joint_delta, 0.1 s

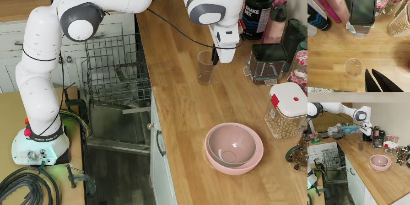R joints 13 16 -12 -92 10 110 46, 651 59 451, -1 13 -99, -5 -99 -13, 13. Camera 206 -950 1436, 13 65 -75, 98 -20 0

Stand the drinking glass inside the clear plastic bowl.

R516485503480475511522499
